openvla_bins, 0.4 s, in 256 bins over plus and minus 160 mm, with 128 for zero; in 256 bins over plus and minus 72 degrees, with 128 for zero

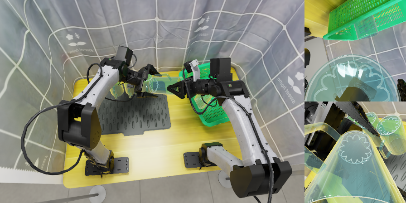R 91 -61 667, -81 -7 58, 58 -29 76, 74. L 21 -68 720, 88 26 39, 20 -96 18, 94. Camera 839, 0 -45 -89

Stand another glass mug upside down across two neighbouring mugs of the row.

128 128 128 128 128 128 164 128 128 128 128 128 128 255
